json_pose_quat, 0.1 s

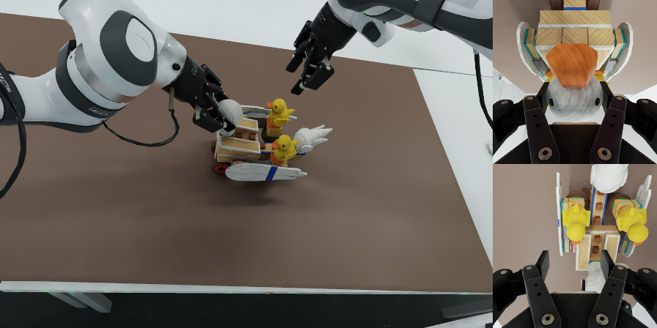R 516 -176 252, -2 27 -96, -100 -7 0, 64. L 455 -48 187, 4 -71 -70, 100 5 1, 63. Camera 8 11 714, 52 -15 -84, -2 -99 16
{"right": {"position": [0.516, -0.176, 0.252], "rotation": [0.093, -0.726, 0.674, 0.103], "gripper": 0.064}, "left": {"position": [0.455, -0.048, 0.187], "rotation": [0.281, 0.638, 0.666, -0.265], "gripper": 0.063}}

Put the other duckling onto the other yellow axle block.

{"right": {"position": [0.517, -0.183, 0.251], "rotation": [0.083, -0.727, 0.675, 0.094]}, "left": {"position": [0.456, -0.047, 0.187], "gripper": 0.022}}
